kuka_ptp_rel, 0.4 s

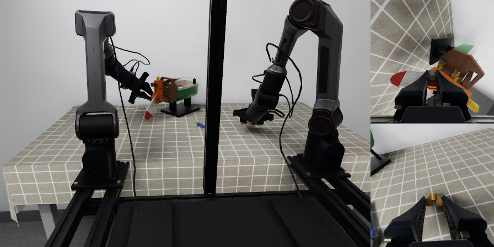R joints 42 101 -19 58 -43 -7, 293 -194 33, 76 -7 -64, -17 -98 -10, 36. L joints 8 114 -72 -65 56 5, 430 190 102, 30 -69 -66, 56 -44 70, 15. Camera -560 126 375, 92 -8 -37, -8 -100 0

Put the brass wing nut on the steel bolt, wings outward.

R: PTP_REL {A1 -2.67, A2 -4.59, A3 -5.95, A4 -7.24, A5 12.64, A6 -1.17}
R: GRIP(0.0)
L: GRIP(0.0)
